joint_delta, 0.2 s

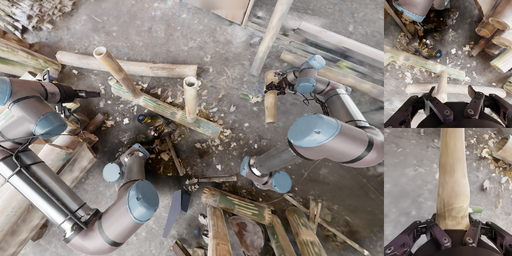R joints 67 -71 97 -108 -79 -14, 584 -517 113, -4 23 -97, 17 96 22, 79. L joints -45 -55 -109 -87 70 43, 377 530 406, 47 -3 -88, 1 100 -2, 88. Camera 82 7 969, 25 3 -97, 5 -100 -2

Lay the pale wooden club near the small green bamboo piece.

R492458574382402369459
